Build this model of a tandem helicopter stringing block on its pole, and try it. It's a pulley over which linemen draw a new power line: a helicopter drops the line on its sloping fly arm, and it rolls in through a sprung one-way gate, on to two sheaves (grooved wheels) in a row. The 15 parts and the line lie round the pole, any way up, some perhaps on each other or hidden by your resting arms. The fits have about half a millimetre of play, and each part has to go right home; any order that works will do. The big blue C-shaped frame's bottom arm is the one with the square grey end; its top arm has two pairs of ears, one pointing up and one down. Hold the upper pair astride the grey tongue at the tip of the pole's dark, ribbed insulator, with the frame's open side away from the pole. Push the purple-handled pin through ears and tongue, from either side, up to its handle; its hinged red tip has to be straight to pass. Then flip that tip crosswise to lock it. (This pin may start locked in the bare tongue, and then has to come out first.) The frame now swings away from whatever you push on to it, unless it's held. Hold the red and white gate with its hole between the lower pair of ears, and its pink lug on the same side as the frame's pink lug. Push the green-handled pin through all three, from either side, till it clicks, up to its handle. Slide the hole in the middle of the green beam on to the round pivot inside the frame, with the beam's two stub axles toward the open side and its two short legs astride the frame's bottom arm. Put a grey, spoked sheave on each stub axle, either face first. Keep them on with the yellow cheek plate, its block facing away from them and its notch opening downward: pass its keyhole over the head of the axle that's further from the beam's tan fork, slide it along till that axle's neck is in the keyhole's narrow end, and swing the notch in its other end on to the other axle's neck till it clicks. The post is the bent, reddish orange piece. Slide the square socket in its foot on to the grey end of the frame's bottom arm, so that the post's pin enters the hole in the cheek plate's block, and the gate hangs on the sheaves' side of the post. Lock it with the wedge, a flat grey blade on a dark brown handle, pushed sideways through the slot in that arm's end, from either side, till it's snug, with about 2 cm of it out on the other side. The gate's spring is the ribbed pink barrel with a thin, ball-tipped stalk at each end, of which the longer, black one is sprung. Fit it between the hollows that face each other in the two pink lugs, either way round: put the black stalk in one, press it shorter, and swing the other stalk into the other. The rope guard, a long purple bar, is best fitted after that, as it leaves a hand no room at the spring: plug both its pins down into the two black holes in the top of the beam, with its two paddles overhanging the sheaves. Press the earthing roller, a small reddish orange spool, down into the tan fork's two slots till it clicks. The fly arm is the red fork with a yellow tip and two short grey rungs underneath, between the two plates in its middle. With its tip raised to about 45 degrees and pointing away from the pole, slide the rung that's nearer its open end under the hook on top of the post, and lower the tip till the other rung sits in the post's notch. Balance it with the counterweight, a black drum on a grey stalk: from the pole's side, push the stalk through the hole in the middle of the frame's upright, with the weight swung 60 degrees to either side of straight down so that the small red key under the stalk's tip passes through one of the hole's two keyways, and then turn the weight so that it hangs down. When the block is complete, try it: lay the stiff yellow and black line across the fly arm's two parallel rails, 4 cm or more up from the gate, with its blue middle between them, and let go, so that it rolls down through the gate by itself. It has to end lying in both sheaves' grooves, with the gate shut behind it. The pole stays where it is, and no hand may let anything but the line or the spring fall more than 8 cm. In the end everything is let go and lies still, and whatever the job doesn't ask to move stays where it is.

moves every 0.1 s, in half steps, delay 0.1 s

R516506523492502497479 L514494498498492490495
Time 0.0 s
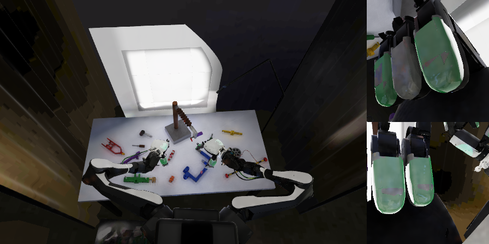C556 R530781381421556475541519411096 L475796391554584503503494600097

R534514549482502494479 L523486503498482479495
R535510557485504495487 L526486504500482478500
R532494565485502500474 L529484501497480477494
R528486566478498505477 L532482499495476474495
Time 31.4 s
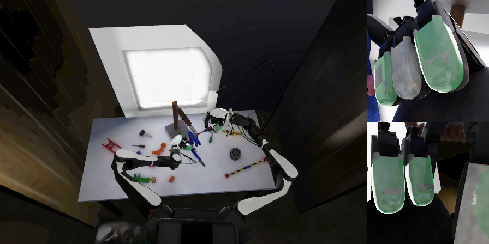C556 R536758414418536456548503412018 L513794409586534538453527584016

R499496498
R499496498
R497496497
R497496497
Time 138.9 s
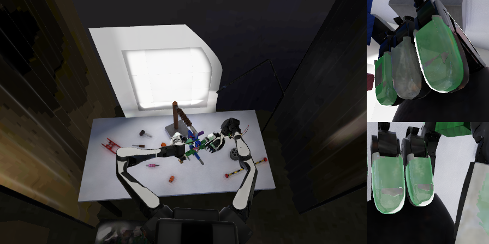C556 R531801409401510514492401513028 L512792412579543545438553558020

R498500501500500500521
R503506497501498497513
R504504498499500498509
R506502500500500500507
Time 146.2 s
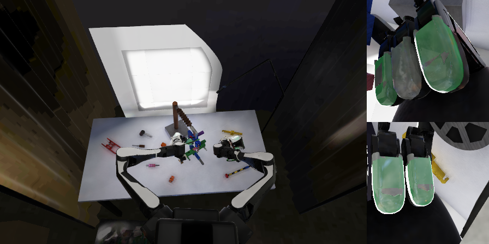C556 R588816404500600500448500415073 L512792412579543545438553558020

R500500500500500500495
hold
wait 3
R500500500500500500486
R500500500500500500486
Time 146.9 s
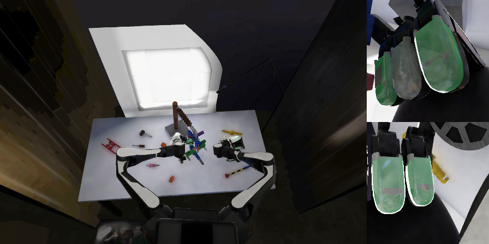C556 R588816404500600500448500415066 L512792412579543545438553558020

R500500500500500500490
R500500500500500500492
R500500500500500500492
R500500500500500500492
R500500500500500500483
hold
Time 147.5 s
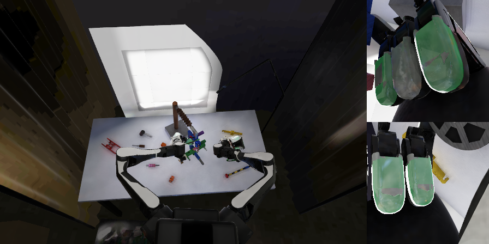C556 R588816404500600500448500415064 L512792412579543545438553558020

hold
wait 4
R500484500
R499468498
R500458500
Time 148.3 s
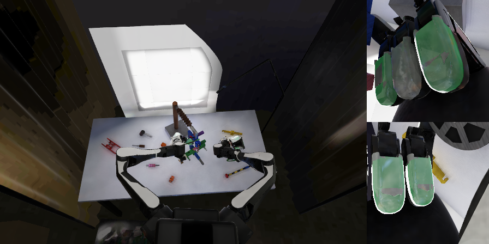C556 R588815404500600499448499414064 L512792412579543545438553558020

R503452503
R503468503
R503484501
R502494499
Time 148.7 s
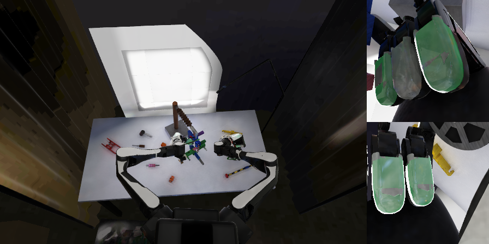C556 R588809404500600500448500414064 L512792412579543545438553558020

hold
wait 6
R498482496499502503490
R498464494500504506490
R494472496510512518490
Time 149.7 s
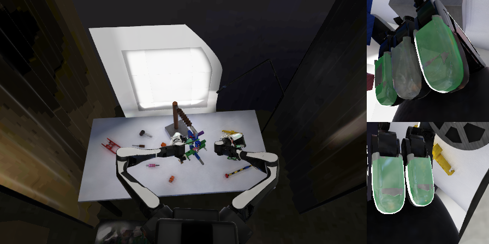C556 R587807403499600499447498415064 L512792412579543545438553558020

R490488498516516528490
R492498490516518532490
R493498488514518533490
R491498489513520531490
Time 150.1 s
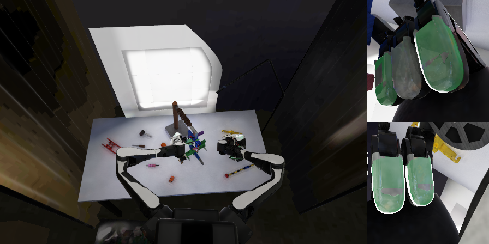C556 R584806402480598509439495421064 L512792412579543545438553558020

R486500488513520531490
R480502489512518529490
R476502489511518530490
R471500488509520531490
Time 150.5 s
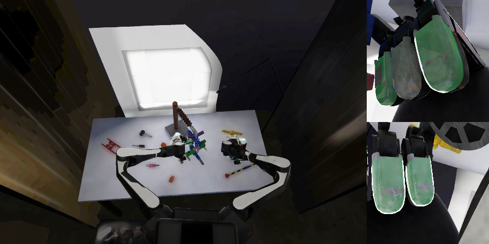C556 R579806400461589522431487429064 L512792412579543545438553558020

R467500490509520531490
R466498492509520531490
R464498491509520531490
R464496491507520532490
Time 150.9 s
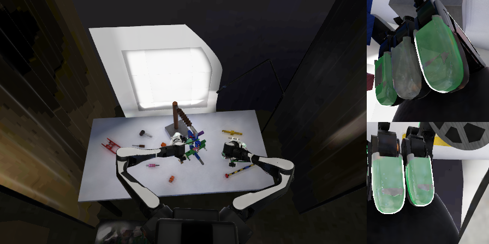C556 R571806398446577534425475439064 L512792412579543545438553558020

R464498491506520530490
R463496494506522530490
R462494492504522531490
R462492492504522531490
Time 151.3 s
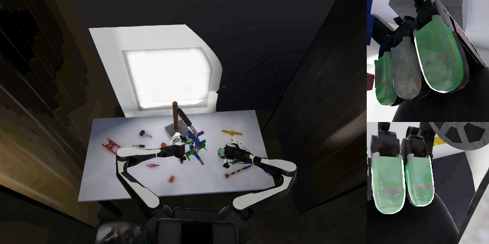C556 R563805397437561548423460450064 L512792412579543545438553558020

R463492494504522529490
R464492496504522529490
R462492497502522530490
R463490494502524530490
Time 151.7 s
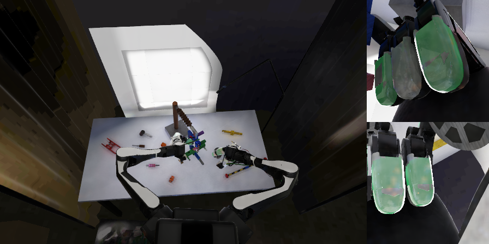C556 R555803397435546560426445461064 L512792412579543545438553558020

R464490496501524528490
R465490493501524528490
R465490495499524529490
R469492494498522527490
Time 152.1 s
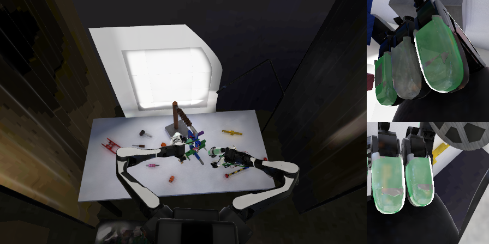C556 R548801397440532573433431474064 L512792412579543545438553558020

R474492496499518524490
R480496493501514517490
R484496494502510514490
R484498492501506513490
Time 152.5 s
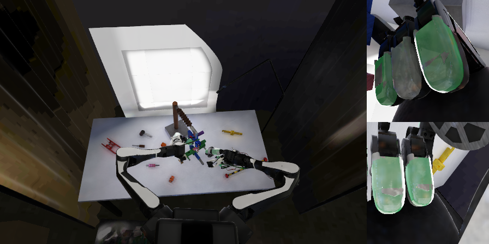C556 R544799396446523581441421483064 L512792412579543545438553558020

R484496494501506513490
R487496495503508512490
R485496495503508512490
R491500493500502506490
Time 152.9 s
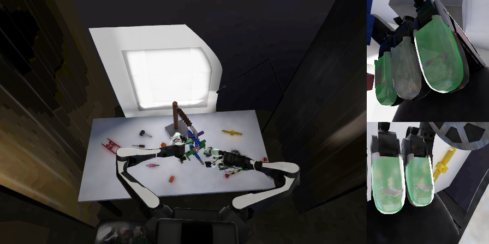C556 R541798395449517584447416485064 L512792412579543545438553558020

R494502496
R497500499
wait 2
R497504503504500500490
R494508507509498501490
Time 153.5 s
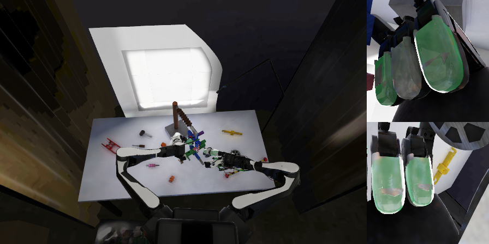C556 R540798395449516585448416485064 L512792412579543545438553558020

R493510503506498500490
R493510499
R495506498
hold
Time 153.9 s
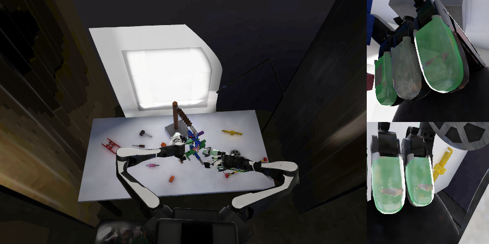C556 R539799396449513585449416481064 L512792412579543545438553558020

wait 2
R503498503
R506498504501500497490
R506498504
hold
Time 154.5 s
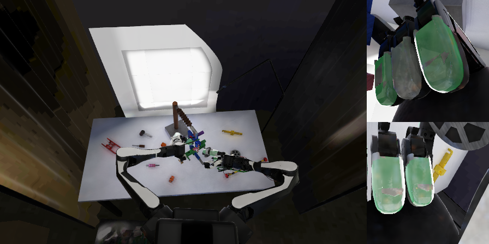C556 R539799396448513585448416481064 L512792412579543545438553558020

hold
hold
R499500503
R497500503
R496500506
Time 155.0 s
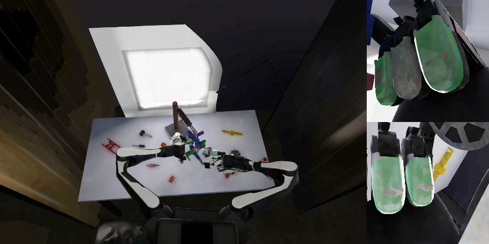C556 R540799396449513585447417482064 L512792412579543545438553558020

R492500508
R493502505
R494504502
R493500499
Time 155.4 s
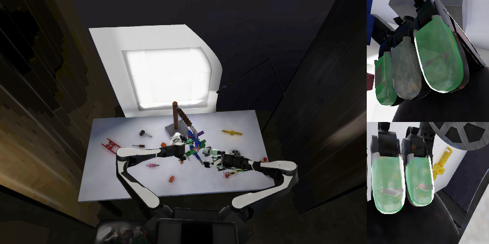C556 R540800397449513585447417481064 L512792412579543545438553558020

R492498497
R495494498
R498492501
R500492504
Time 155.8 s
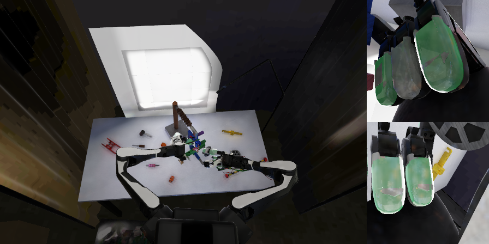C556 R539799397449513585447417481064 L512792412579543545438553558020

R502494506
R502498506
R502502504
R499504503
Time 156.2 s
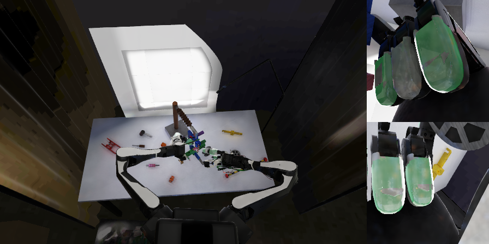C556 R539799397448514585447417481064 L512792412579543545438553558020

R498506501
R496504502
R493500505
R493498505
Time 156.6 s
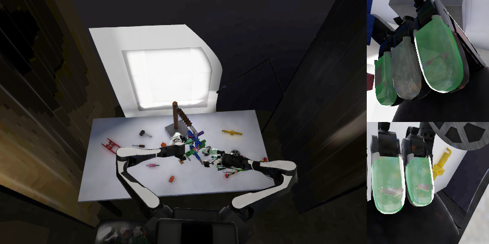C556 R539800398449513585447417481064 L512792412579543545438553558020

R496500502
hold
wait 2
R494500507499498503490
R490500513499496503490
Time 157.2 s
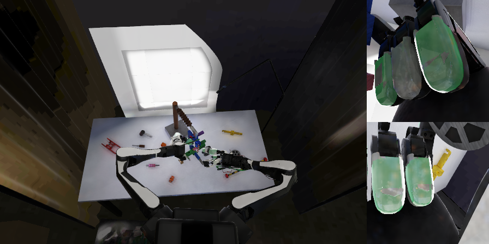C556 R539800398449514585447417481064 L512792412579543545438553558020

R490500517502496504490
R488500518502496504490
R487502516501496502490
R488502518501496502490
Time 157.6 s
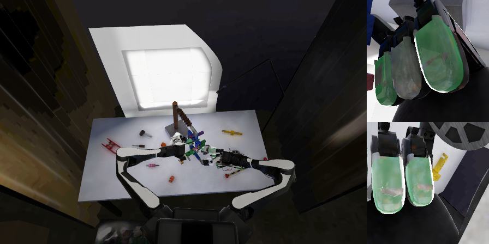C556 R537800401446513583449417480064 L512792412579543545438553558020

R487502516501496502490
R490500517501496502490
R492500512
R491498515502498504490
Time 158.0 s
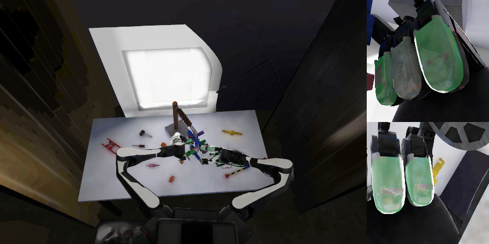C556 R536801403444513582450416479063 L512792413578543545438553558020

R490500517502496504490
R493500514
R494496511
R495496509 L504502498
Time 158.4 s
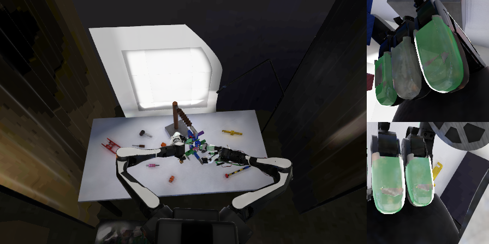C556 R535802404442513580451416478063 L512792413578543545437552558020

R497494508 L504502498
R497494508 L504502498
R497494508 L504502498
R497496508 L503502497
R497498503
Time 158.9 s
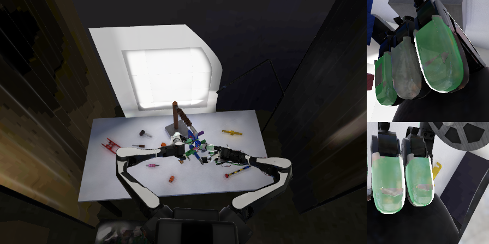C556 R534801405442512581451416478063 L512792413578542545438553558020

hold
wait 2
R501498502500500500531
R501498502500500500531
R500498500500500500523
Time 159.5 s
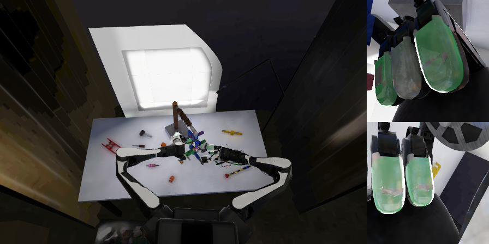C556 R534801406442511581452416477070 L512792413579542545438553558020

R501506493497500499514
R503508492497500499509
R501506493497500499506
R502504495497500499505
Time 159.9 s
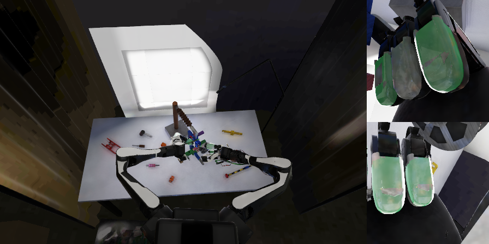C556 R534800406442510581452416476084 L512792412579542545438554557020

R501502497497500499505
hold
hold
hold
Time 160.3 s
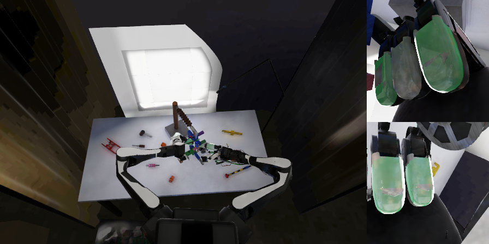C556 R534800406442511581452415477085 L512792413578542545438553558020

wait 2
R522488495
R544476490
R567484483501498491500
R579494477501496482500
R566516470497490473500
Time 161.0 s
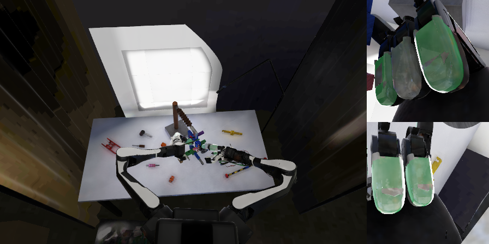C556 R540799402439514578450417476086 L512792413578542545438553558020

R551530467495484467500
R542538465494482466500
R534538462493482468500
R537538458492482466500
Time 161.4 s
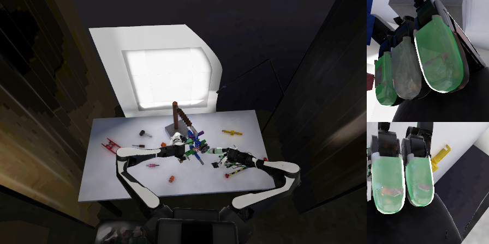C556 R550804397436530570436429472086 L512792413578542545438553558020

R538536460492480466500
R540534461492480466500
R540530461492482466500
R543528462490482465496
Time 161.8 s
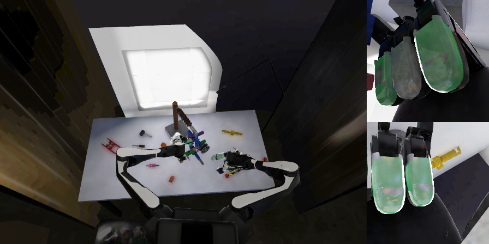C556 R558810390436548560425444465086 L512792413578542545438553558020

R543524462490480465500
R544520466492482466500
R544516466492482466500
R546514465490482467500
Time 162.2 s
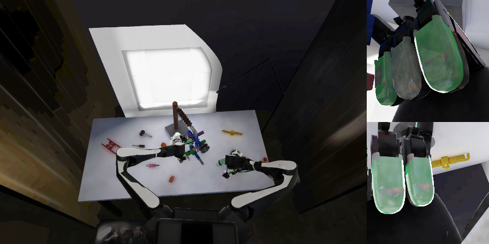C556 R567814383443566549418461458086 L512792413579542545438553558020

R547510467490482467500
R550504470492482464500
R550502470492484464500
R529502481493490479500
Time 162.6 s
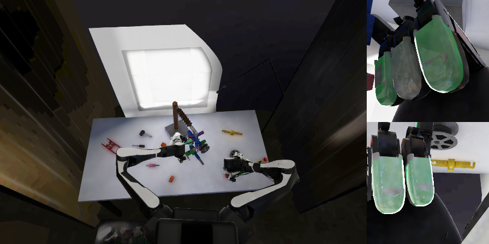C556 R577815378456581539417478449086 L512792413579542545438553558020

R523500482495492483500
R526496485496490480500
R530496483495490478500
R517498489496494486500
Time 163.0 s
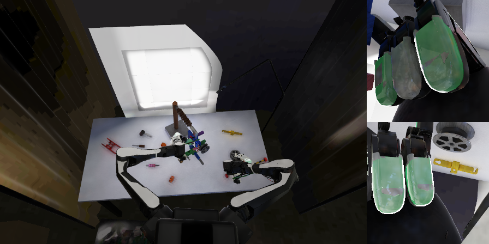C556 R583815375466588533418489444086 L512792413579542545438553558020

R511498491496496491500
R512496493496494491500
R515496494497494488500
R514496492498496490500
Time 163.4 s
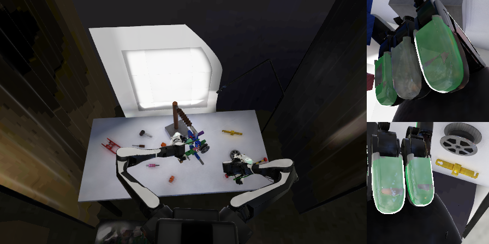C556 R587814373472591530419494442086 L512792413579542545438553558020

R512498493498496490500
R512496493498496490500
R510496493498496490500
R505500496498496494500
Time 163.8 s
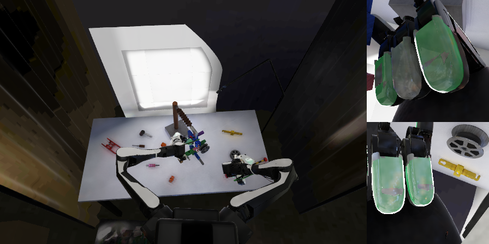C556 R589813372478593528420499440086 L512792412579542545438553558020

R499502498
hold
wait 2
R499500529
R499502559501500502500
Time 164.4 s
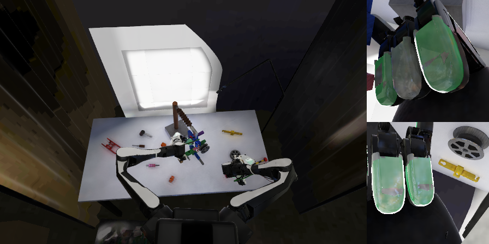C556 R590813372479594526421500439086 L512792412579542545438553558020

R494502583504502505500
R493500560504502505500
R490502559
R493502566
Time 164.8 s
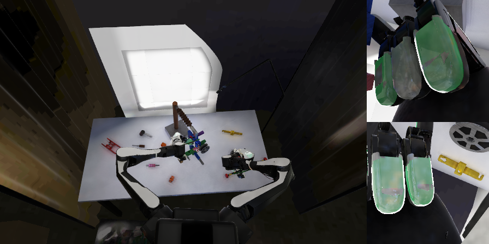C556 R591813383479594526421499439086 L512792412579542545438553558020

R492502584
R490502559
R486518554
R487532556
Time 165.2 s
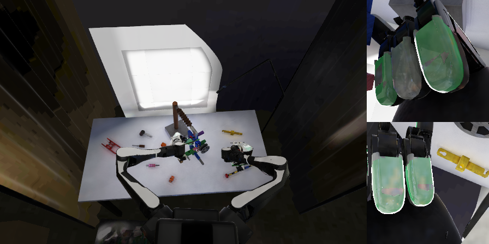C556 R591814394479594527421500439085 L512792412579542545438553558020

R486532549
R483536531
R482540519
R487532510
